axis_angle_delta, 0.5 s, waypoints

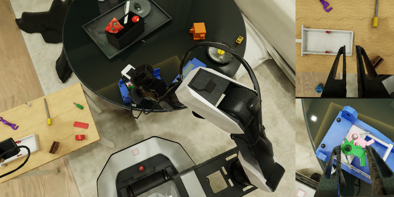R 443 -92 83, 61 31 -73, 46 -89 0, 30. L 389 355 154, 58 4 -81, 5 -100 -1, 15. Camera 157 -33 742, 31 -13 -94, -39 -92 0

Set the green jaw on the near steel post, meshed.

right position: 0.0 0.1 -1.1; rotation: -0.17 0.74 0.66 0.7; gripper: 2.8
left position: 0.0 0.0 0.0; gripper: 1.4
